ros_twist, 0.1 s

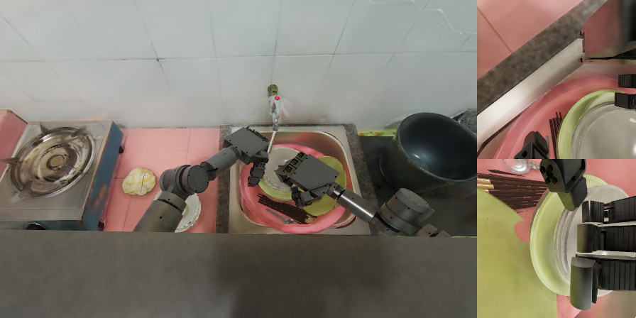R 354 -155 -9, 2 19 -98, -94 -33 -8, 0, tips -61 -83 121, -59 -91 115, -31 -89 87, -6 -90 64. L 405 -26 24, -40 5 -92, 91 -12 -40, 123, tips -62 50 146, -92 188 127, -72 216 121, -11 105 33. Base. Head 0 60. Camera 61 -2 700, 48 3 -87, 2 -100 -2

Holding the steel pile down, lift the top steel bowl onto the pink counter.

right_twist: {linear: {x: 0.000, y: 0.000, z: 0.000}, angular: {x: 0.00, y: 0.00, z: 0.00}}
right_gripper: {position: 0.000}
right_thumb: {thumb_x: 0.000, thumb_y: 0.000, thumb_z: 0.000}
right_index: {index_x: 0.000, index_y: 0.000, index_z: 0.000}
right_middle: {middle_x: 0.000, middle_y: 0.000, middle_z: 0.000}
right_ring: {ring_x: 0.000, ring_y: 0.000, ring_z: 0.000}
left_twist: {linear: {x: 0.000, y: 0.000, z: 0.000}, angular: {x: 0.00, y: 0.00, z: 0.00}}
left_gripper: {position: 0.124}
left_thumb: {thumb_x: 0.000, thumb_y: 0.000, thumb_z: 0.000}
left_index: {index_x: 0.000, index_y: 0.000, index_z: 0.000}
left_middle: {middle_x: 0.000, middle_y: 0.000, middle_z: 0.000}
left_ring: {ring_x: 0.000, ring_y: 0.000, ring_z: 0.000}
cmd_vel: {linear: {x: 0.000, y: 0.000}, angular: {z: 0.00}}
head: {pan: 0.00, tilt: 0.00}
